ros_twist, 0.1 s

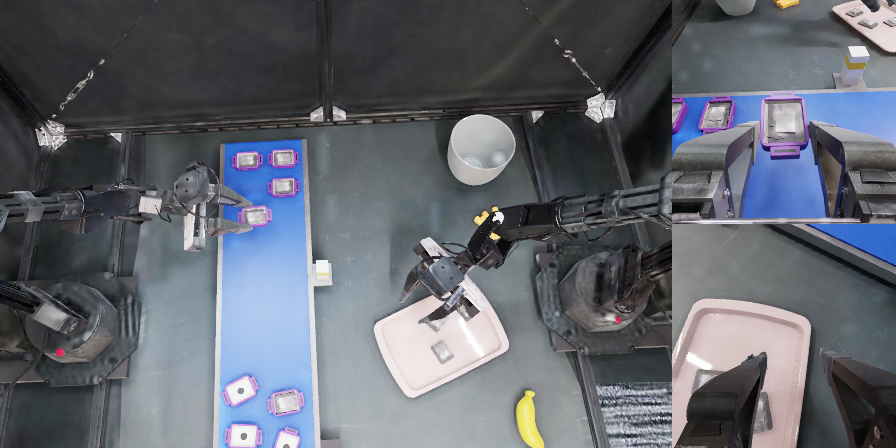R -11 -128 71, -41 64 -65, 83 56 3, 40. L 172 162 99, 1 -88 -47, -100 1 -4, 37. Camera -238 21 1019, 39 -2 -92, -6 -100 0

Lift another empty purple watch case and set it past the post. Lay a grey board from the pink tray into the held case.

right_twist: {linear: {x: 0.009, y: -0.094, z: -0.058}, angular: {x: -0.04, y: 0.01, z: 0.32}}
right_gripper: {position: 0.041}
left_twist: {linear: {x: 0.198, y: 0.057, z: -0.055}, angular: {x: 0.07, y: 0.05, z: 0.00}}
left_gripper: {position: 0.026}
